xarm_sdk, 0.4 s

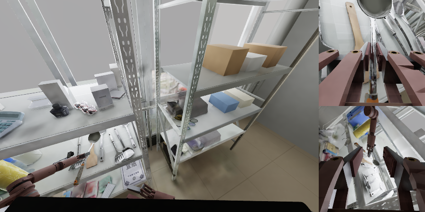R 199 126 225, 27 96 -3, 52 -12 85, 37. L 444 513 83, 74 -17 -65, 13 -92 38, 11. Base. Camera 58 -1 811, 79 1 -61, 1 -100 0
right.set_servo_cartesian([198.9, 125.7, 224.7, 92.1, -32.1, 163.1])
right.set_gripper_position(385)
left.set_servo_cartesian([443.7, 513.4, 82.7, 150.0, -41.0, 28.8])
left.set_gripper_position(112)
base.move(0.0, 0.0, 0.0)

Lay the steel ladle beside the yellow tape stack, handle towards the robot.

right.set_servo_cartesian([199.1, 125.7, 224.8, 92.0, -32.2, 163.1])
right.set_gripper_position(402)
left.set_servo_cartesian([478.8, 657.2, 86.0, 169.1, -48.1, 22.3])
left.set_gripper_position(0)
